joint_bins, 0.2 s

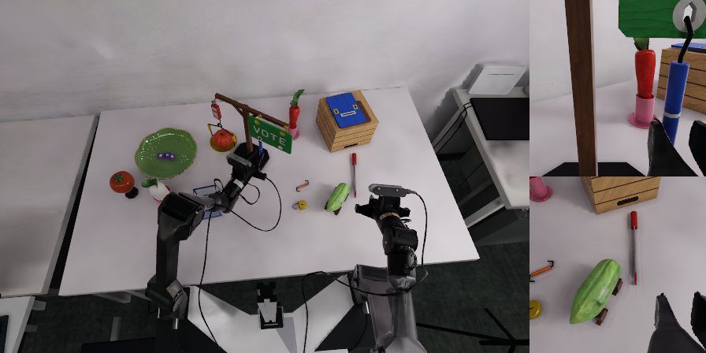R joints -15 35 -31 5 41 -6, 205 -338 209, 75 -14 -65, -18 -98 0, 20. L joints -30 122 -55 3 -63 -2, 454 2 128, 82 -57 -1, -57 -82 0, 23. Camera -148 1 1034, 49 -1 -87, -7 -100 -3

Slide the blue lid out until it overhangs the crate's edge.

128 128 128 128 128 128 50 128 125 135 128 125 128 61
